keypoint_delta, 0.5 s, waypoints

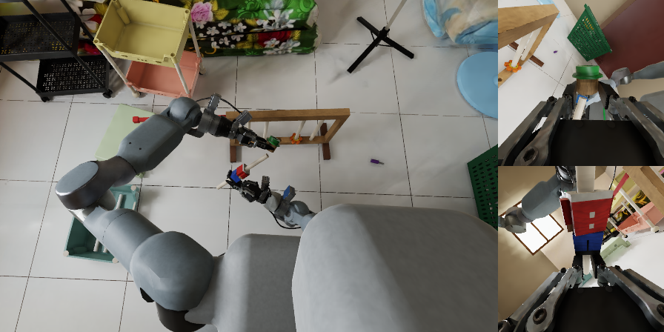R -73 984 226, -89 -23 38, 16 63 76, 15. L 73 847 312, 91 33 -25, 9 -76 -64, 36. Camera 1201, 0 96 28, 100 0 0

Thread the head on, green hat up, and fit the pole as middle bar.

R500500500503510511498491489 L508513503496526523502472476
